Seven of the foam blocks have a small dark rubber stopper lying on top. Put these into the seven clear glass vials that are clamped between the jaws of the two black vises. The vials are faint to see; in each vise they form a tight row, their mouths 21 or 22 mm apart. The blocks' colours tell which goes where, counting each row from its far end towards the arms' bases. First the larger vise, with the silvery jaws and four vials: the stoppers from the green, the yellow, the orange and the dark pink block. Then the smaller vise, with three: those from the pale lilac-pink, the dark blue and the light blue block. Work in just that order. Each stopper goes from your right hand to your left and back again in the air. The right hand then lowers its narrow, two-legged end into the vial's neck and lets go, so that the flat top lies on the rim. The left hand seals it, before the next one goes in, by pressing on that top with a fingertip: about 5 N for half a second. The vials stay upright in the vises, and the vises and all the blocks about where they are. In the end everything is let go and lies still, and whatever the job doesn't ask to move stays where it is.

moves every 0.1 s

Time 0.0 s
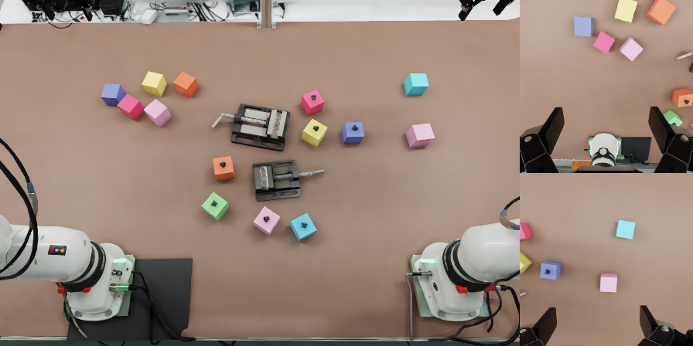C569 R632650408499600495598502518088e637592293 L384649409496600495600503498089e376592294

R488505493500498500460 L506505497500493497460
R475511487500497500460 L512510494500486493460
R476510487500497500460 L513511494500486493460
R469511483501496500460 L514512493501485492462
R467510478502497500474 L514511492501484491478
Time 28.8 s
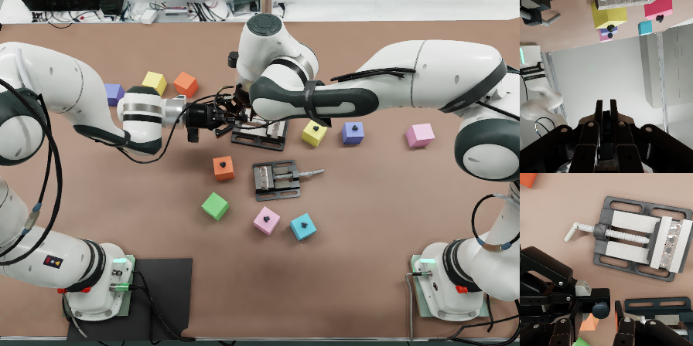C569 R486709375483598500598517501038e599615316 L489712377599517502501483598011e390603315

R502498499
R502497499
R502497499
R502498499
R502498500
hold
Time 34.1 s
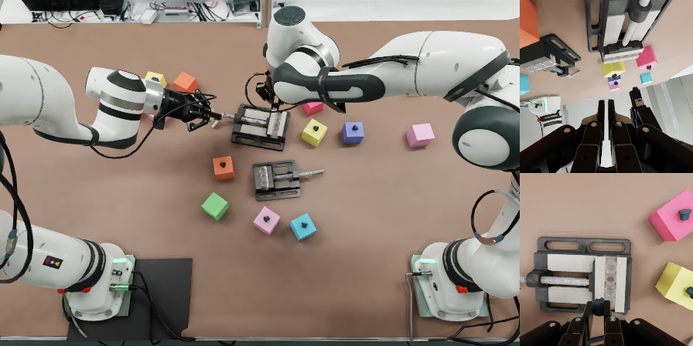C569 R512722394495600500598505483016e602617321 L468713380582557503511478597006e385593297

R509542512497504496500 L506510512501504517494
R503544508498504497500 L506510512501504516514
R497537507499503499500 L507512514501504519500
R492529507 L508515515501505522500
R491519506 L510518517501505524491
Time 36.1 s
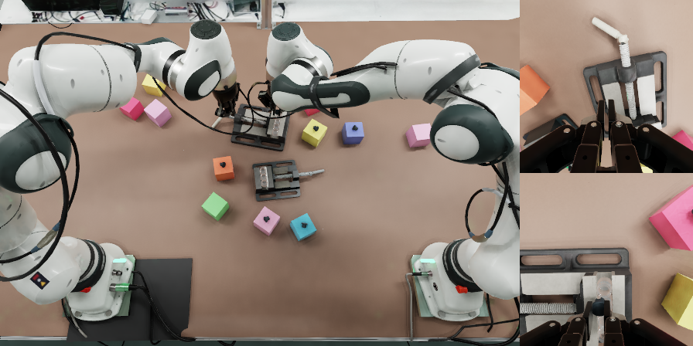C569 R513738397498600498598502479016e599625326 L476725390507600501541496591007e403603308

R503499498 L493515512499501508500
R503499498 L490514511499501507500
R503499498 L489513510499501507500
R503499498 L490512509499501507500
R503499498 L493511509499500505500
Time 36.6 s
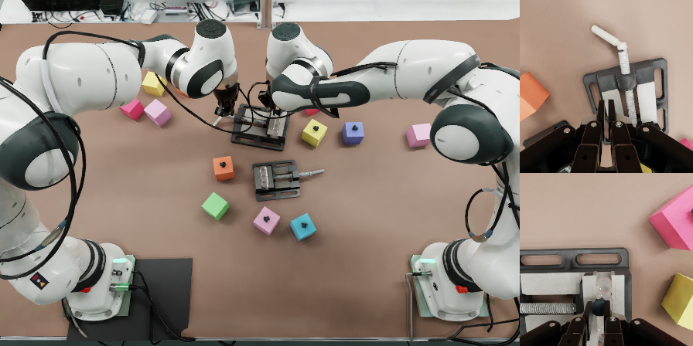C569 R513738397498600498598502479016e599625326 L474727392502600500542499591007e405605310

R502499498 L498509507499500503500
R502498498 L500505504
R502498499
R502498499 L500498499
R501498499 L499497498
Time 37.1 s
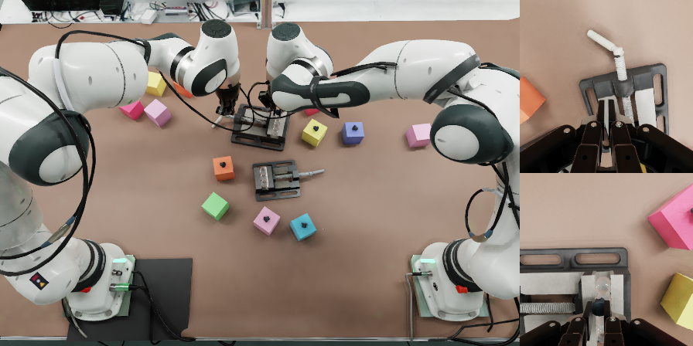C569 R514738397498600498598501479016e599625326 L474730394500600500542500591007e407607312

R501498499 L499497497
R501498499 L498497497
R501498499 L498497497
R501499499 L498497497
L498497497
L498498497
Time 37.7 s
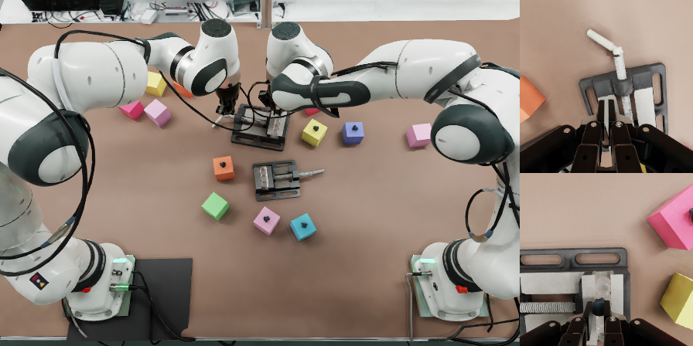C569 R514737397498600498598501479016e599624326 L475729394500600500542500591007e407607312

R501501499 L498499497
L498500497
L498501497
L499501498
hold
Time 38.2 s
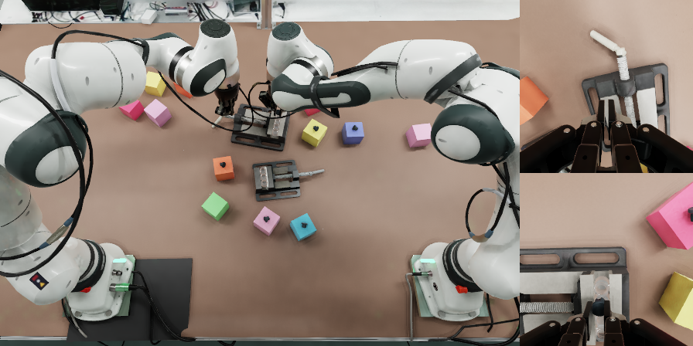C569 R514738397498600498598501479016e599624326 L474729393500600499542501591007e406606312

hold
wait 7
R500502501
R500503503
R501505504500499500500
R500506506
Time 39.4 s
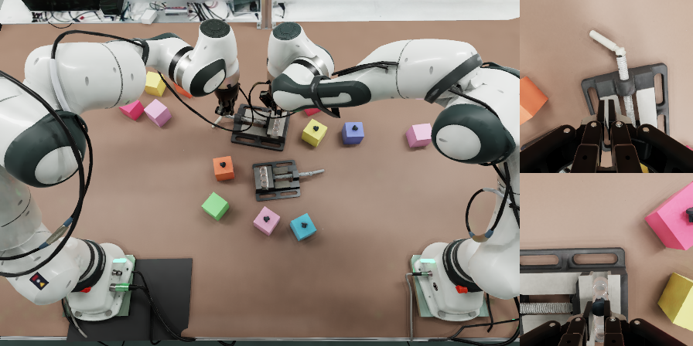C569 R514738397498600498598501478016e599624326 L474729393500600500542500591007e406606312

R500508506
R500509507
R499509507
R498509506
R497509506
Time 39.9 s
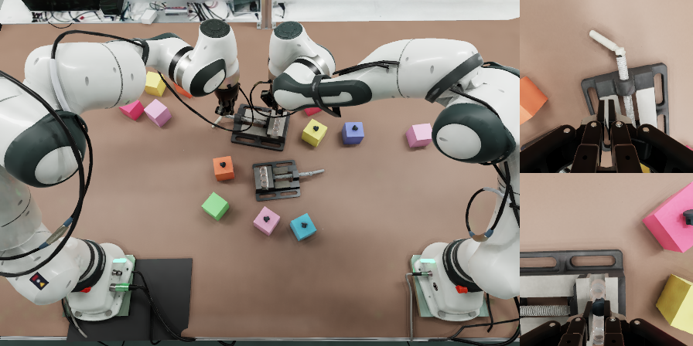C569 R515738397499600498598501478016e600624326 L474729393500600500542500591007e406606312

R497509505
R497509505
R496508506
R496508506
R496506506
R495503505
R495500505
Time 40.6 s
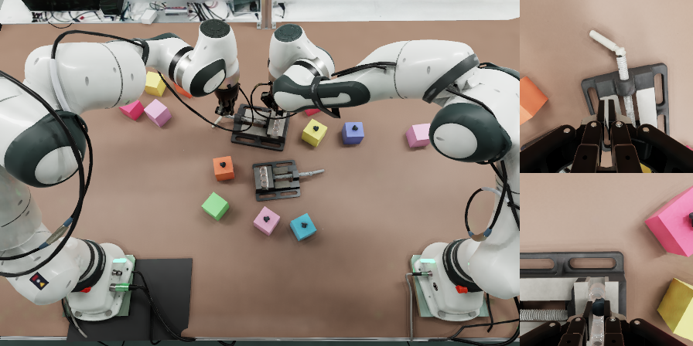C569 R515740398499600498598501480016e599626327 L474729393500600500542500591007e406606312

R496498503
R497498502
hold
R500499498
R501500497
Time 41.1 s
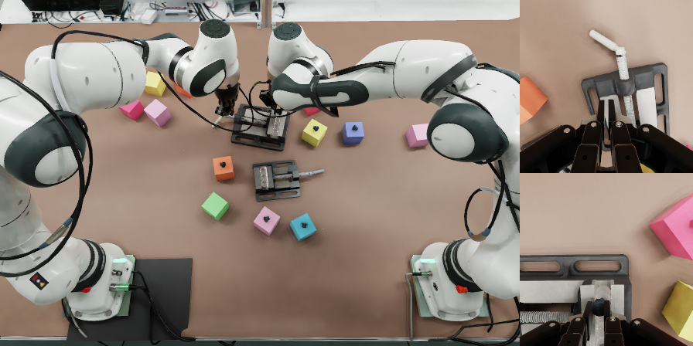C569 R514740399498600498598502480016e599626327 L474729393500600500542500591007e406606312

R502500498
R502500498
R503500499
R502500499
hold
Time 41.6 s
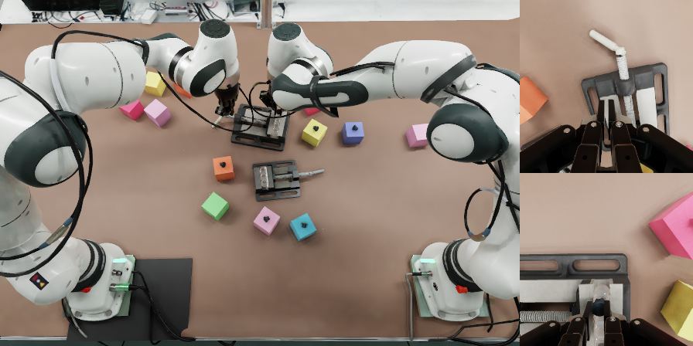C569 R514740399498600498598501480016e599626327 L474729393500600500542500591007e406606312

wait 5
R500500500
R500501500
R500502499
R500502499
R500502499
R500502499
R500503499
R500503499
R500503499
R500502499
hold
hold
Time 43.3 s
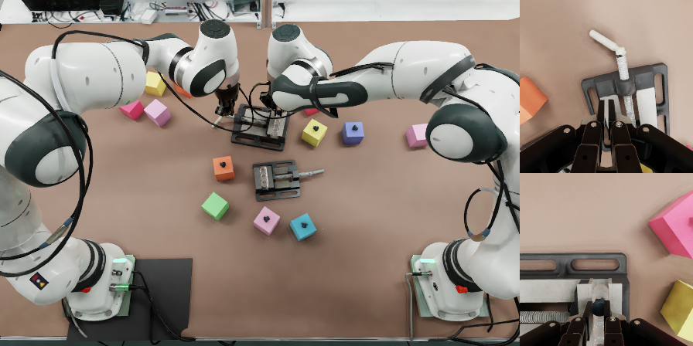C569 R515741398499600498598501480016e599627327 L474729393500600500542500591007e406606312

R500501500
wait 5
R500501500
R500502500
hold
hold
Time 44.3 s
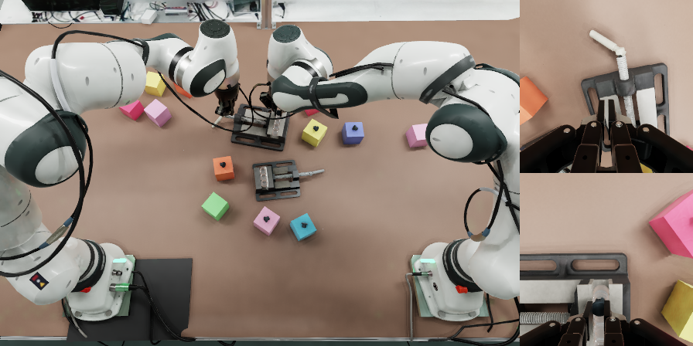C569 R515742398498600498598501479016e599627327 L474729393500600500542500591007e406606312

R500501499
R500501500
R500502500
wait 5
R500501500
R500502501
R500503501
R500503501
R500502501500500499515
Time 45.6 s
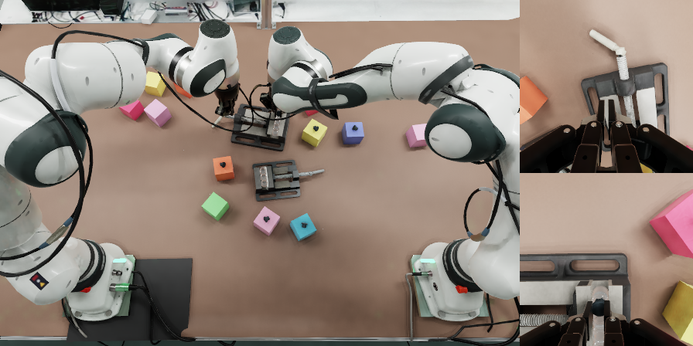C569 R515743398498600498598501479016e598627328 L474729393500600500542500591007e406606312

R500501501500500499515
R499500501500500499514
hold
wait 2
R500499502
R500499502
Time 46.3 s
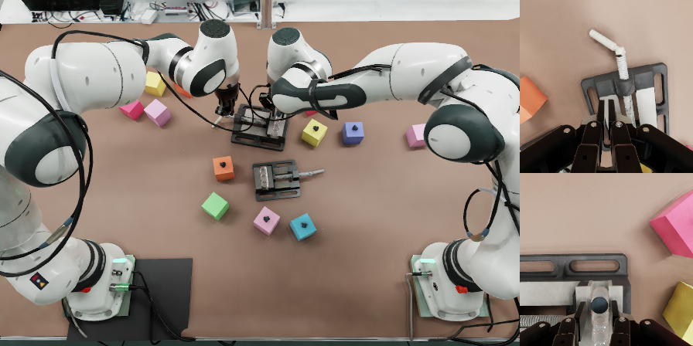C569 R515743399499600498598501479030e598628328 L474729393500600500542500591007e406606312

hold
hold
hold
R500500499
R500499499
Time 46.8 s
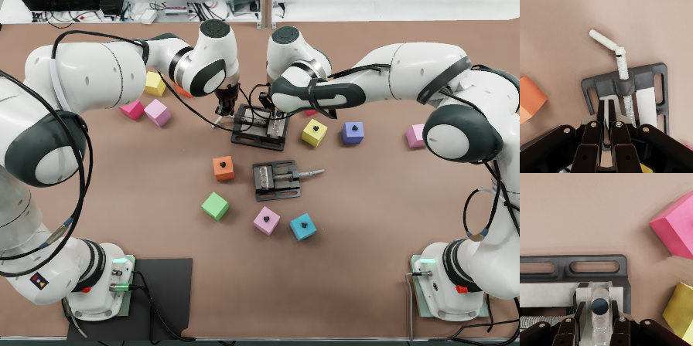C569 R515743399499600498598500479030e598628328 L474729393500600500542500591007e406606312

R500484499
R500469499
R500469499
R508461495500492501500
R515456491500485501500
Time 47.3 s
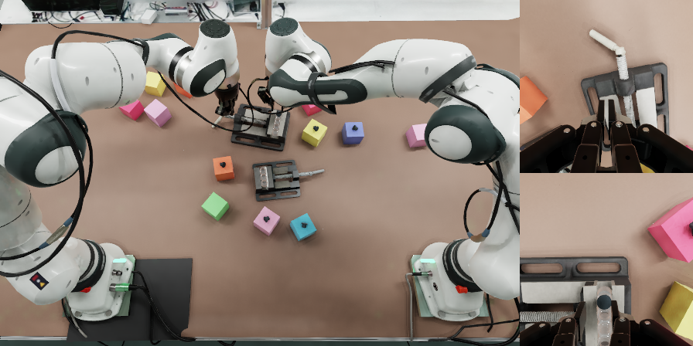C569 R514736401500600499598500481030e599626327 L474729393500600500542500591007e406606312

R517461489500484501500
R531468484499481501500
R544478479499479501500
R545486477499481500500
R550490475500480501500
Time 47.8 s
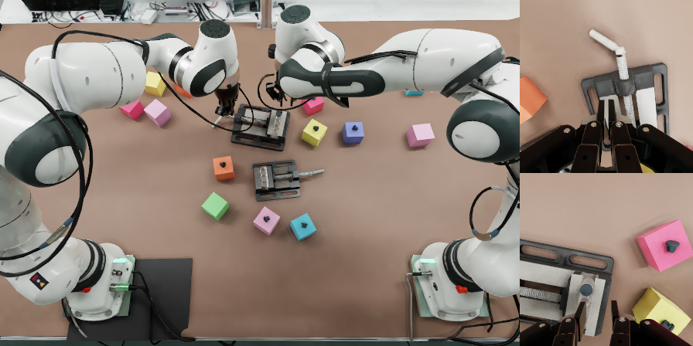C569 R522727399501600498600499502030e604619324 L474729393500600500542500591007e407606312

R551491474501478502500
R545493475501480502500
R549493474501480502500 L511500502
R551492473501478502500 L523500504
R545492475501481502500 L526500505
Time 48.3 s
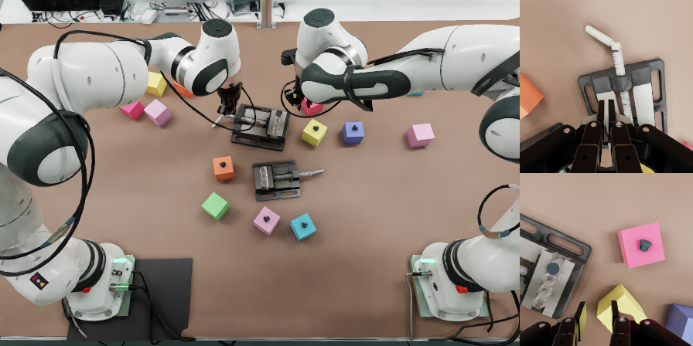C569 R536727395501600499596499526030e612610319 L477729394501600500542499591007e408607312

R547492474501481502500 L534501506
R548492473501480503500 L540502506
R544493473501481503500 L539501506
R546493473501481503500 L543501506
R547493472501481503500 L545501507
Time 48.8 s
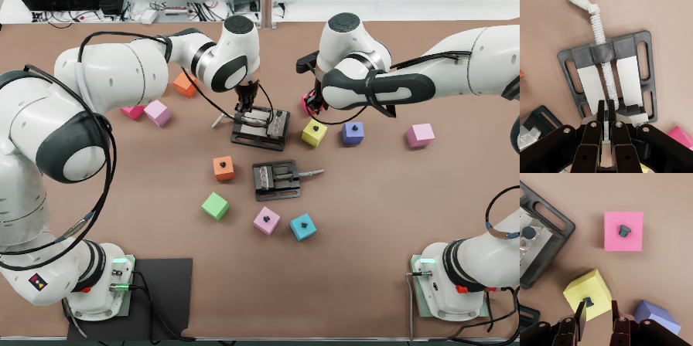C569 R550726392502600500588499548030e619603313 L491729396502600500542499591007e414614316

R545493473501482503500 L544501508
R547493473501482503500 L546502509
R547493473501481503500 L547504510500499503500
R546494473501482502500 L546505510501499503500
R535494477502487502500 L538514509501499503500
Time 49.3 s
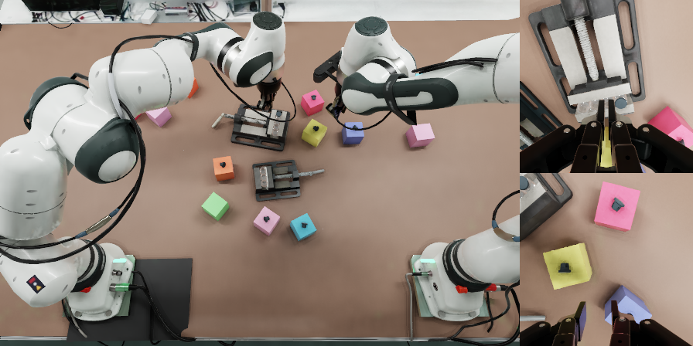C569 R564725387501600499575499566030e624598305 L508730398502600499542500591007e422624320

R524495480502493502500 L528521508501499503500
R513496483502496503500 L518524506501499503500
R509497485501498503500 L512523505501499503500
R508498487501498503500 L509517504501499503500
R508498488501499503500 L506509502502499503500
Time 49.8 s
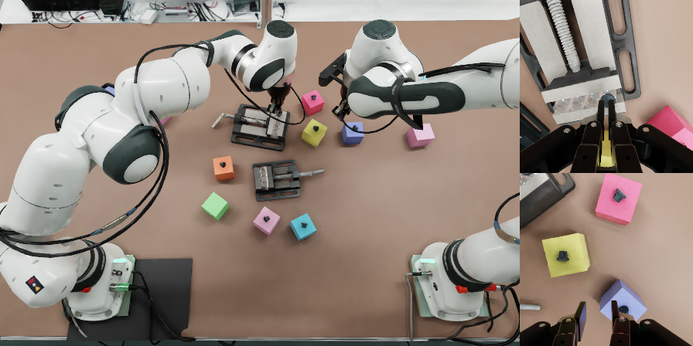C569 R566724385500600500572500570030e625596301 L514739400502600498542500591007e428635324

R509498489 L504504501502499503500
R509499489 L501501499502499503500
R507500490 L500501499502499503500
R504502493 L499501499502500503500
R501502497 L499502499502500503500
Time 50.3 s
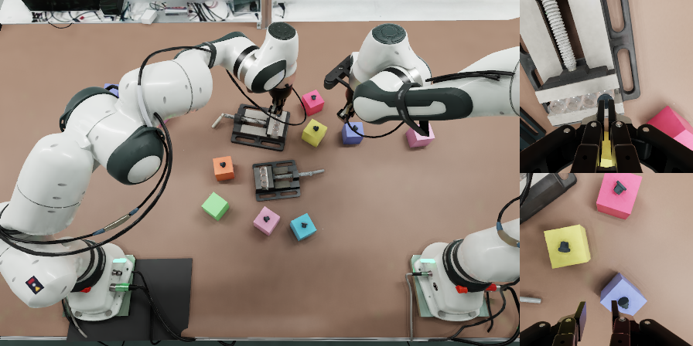C569 R569723382499600501572499570030e626594297 L515740400503600498542500591007e429636324

R499502500 L499502499502500503500
R498502502 L499502499502500503500
R497502503 L500502500502500503500
R497502503 L500502500502500503500
R497502503 L499502500502500503500
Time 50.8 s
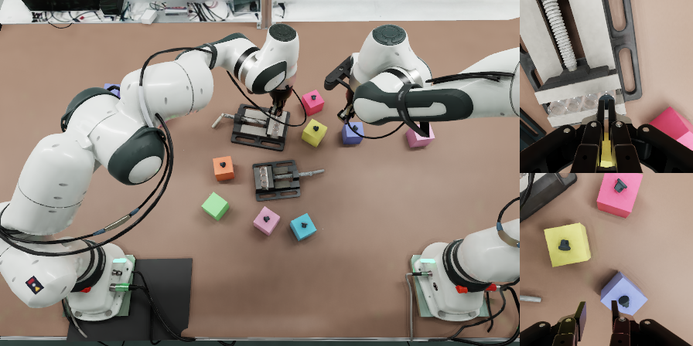C569 R569723382499600501572499570030e626594297 L516741399502600498542501591007e429637324

R497502503 L498502501502499503500
R497502503 L498501502502499503500
R497502503 L498500502502499503500
R497502503 L498500502502500502500
R497502503 L498500502502500503500
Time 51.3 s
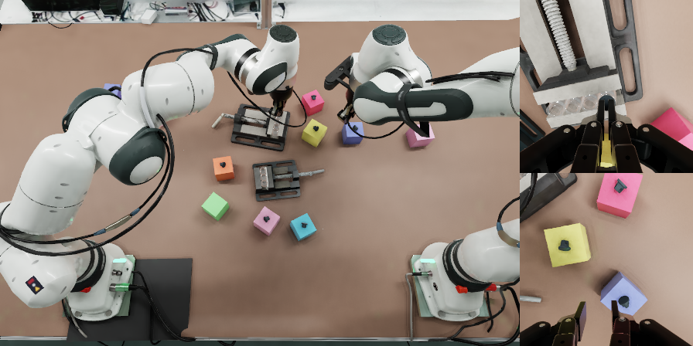C569 R569723382499600501572499570030e626594297 L516742399502600498542501591007e429638324

R498502502 L497501502502500503500
R498502502 L497501502502500503500
L497502501502500502500
L497502501
L497503501
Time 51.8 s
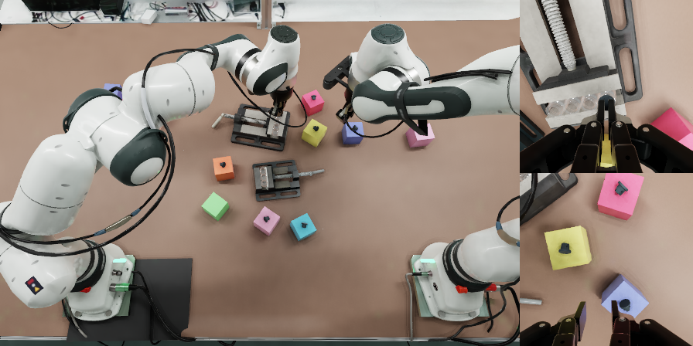C569 R568724383499600501572500570030e626595298 L516742399502600498542501591007e429638324

L497504501
R502499499 L497505501
R502499499 L497505501
R502499499 L497505501
R502499499 L497505502
R502499499 L497505501
R502499499 L497505502
R502499499 L497505502
R502499499 L497505502
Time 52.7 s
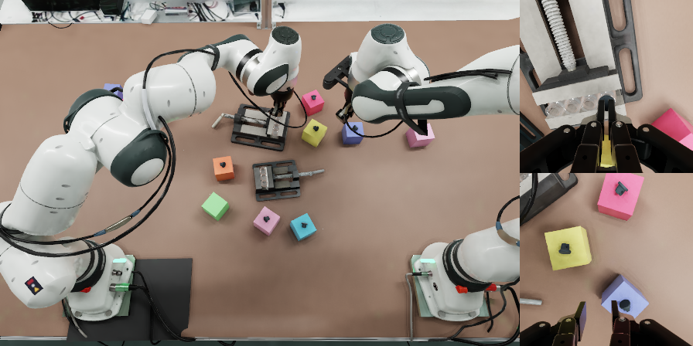C569 R568724383499600501572500570030e626595298 L516742399501600499542500591007e430638324

R502499499 L497505501
R501499499 L497504501
R501499499 L497504501
R501499499 L497504501
R501499499 L497504501
R501499499 L497504501
R501499499 L497504501
R501499499 L497504501
R501499499 L497504501
R501499499 L497504501
R501499499 L497504501
R502498500 L497504501
R502498500 L497504501
R502498500 L497504501
L497504501
L497498501
L497492501
L492478502500500501525
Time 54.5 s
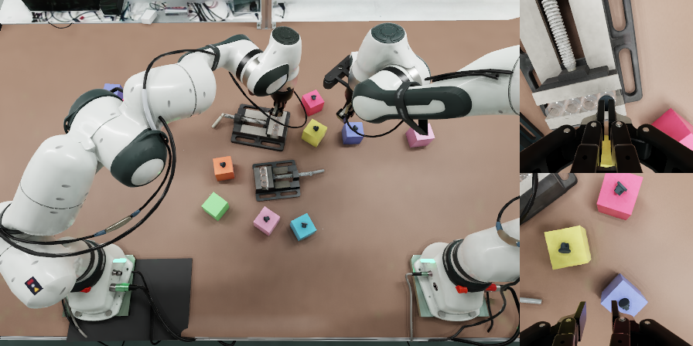C569 R568723383499600501572500570030e626594298 L516742399500600500542500591008e430637323

L487464502500500501525
L483451503500500501523
L485454498499500500509
R491502499 L475457497
R482502499 L464464497
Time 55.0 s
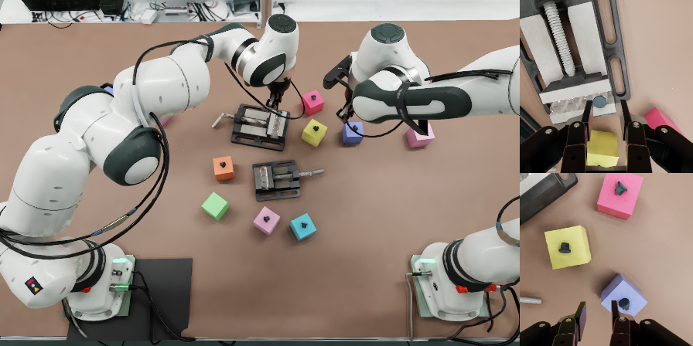C569 R568723382499600501571500570030e626594298 L512733403500600502540498592032e427633323

R474503499 L453468498497501500500
R476503501 L461473496497502500500
R469505503 L460473491498503499500
R464507505499503501500 L462474487498503498500
R459509506498503501500 L461474484499503498500
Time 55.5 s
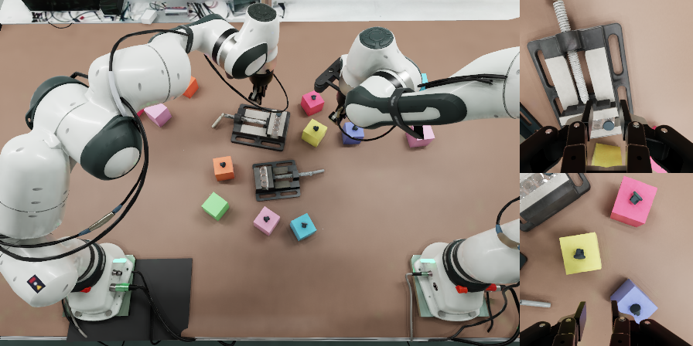C569 R561722381500600503570497572030e624595298 L498729406498600501539500592032e421624322

R460511507497503501500 L464475484499503497500
R465519508497503501500 L469475482499503496500
R472524509497503502500 L475476481499504496500
R477526508497503502500 L481477481499504495500
R480525508498503502500 L485479481499504495500
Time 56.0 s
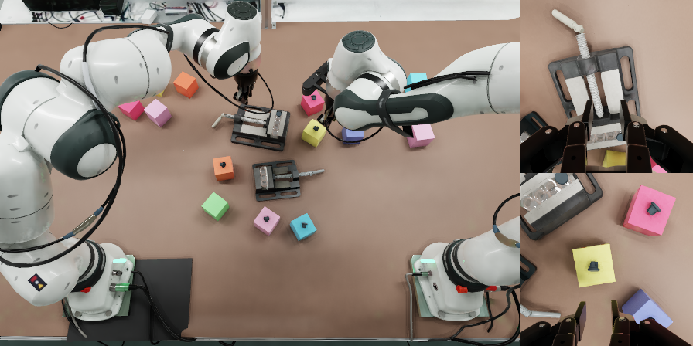C569 R554726380501600502569498572030e622597303 L487726404498600501540500591032e415616318

R480522509499504502500 L489480482499504495500
R480520509499504503500 L491481483498504495500
R480519509499503503500 L493481484498503494500
R481519510500503503500 L494481485498503494500
R481519510500503503500 L494481485498503494500
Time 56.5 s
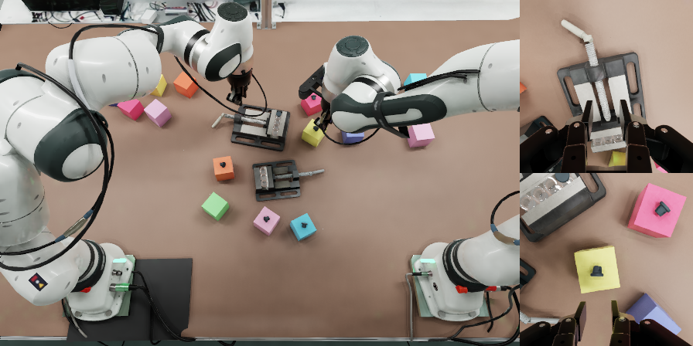C569 R553730380502600501569498572030e621599306 L483724402499600502542499591032e412612316

R482517510500504503500 L497482486498503494500
R483514509499504503500 L501483486498502494500
R485511510499504503500 L503484487498502494500
R486510510500503503500 L505485487498502494500
R486510509500503502500 L505485488498502495500
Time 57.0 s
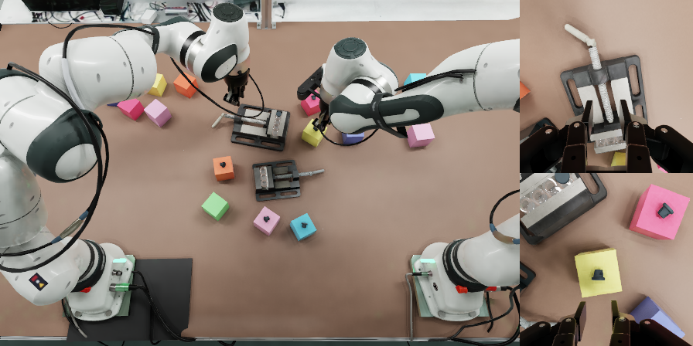C569 R552731380501600501570498572030e620600308 L481724401500600502542498591032e410610315

R486510509500503502500 L505484488497502495500
R488510507499503502500 L504485490498502495500
R491509505499502502500 L501489493498501497500
R495507503 L499494495
R499503501 L499500498
